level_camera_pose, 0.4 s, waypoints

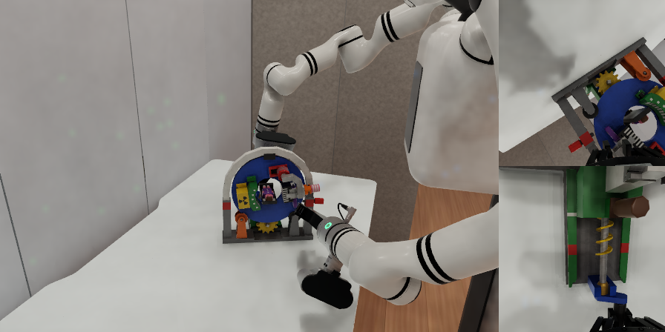R 12 465 1014, -18 96 20, -98 -17 -7, 13. L 122 394 739, -19 21 96, -86 -51 -6, 20. Camera 515, 0 37 93, 100 0 0
R503616503482596520402483493013 L530599435481521596414449494020

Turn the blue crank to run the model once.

R507613504482596520402483492000 L530599435481521596414449494019
